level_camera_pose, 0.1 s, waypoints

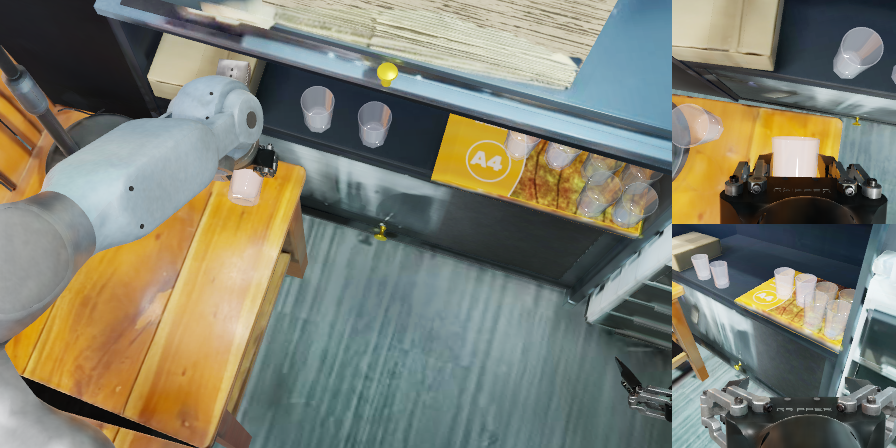R 407 1068 206, -26 60 76, 94 -2 34, 104. L -126 1116 467, 2 98 20, 99 1 -14, 47. Camera 1196, 0 95 33, 100 0 0
R602767302474560576594498534104 L469779367502598520599501486047

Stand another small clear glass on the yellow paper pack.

L469778367503598520599500485030
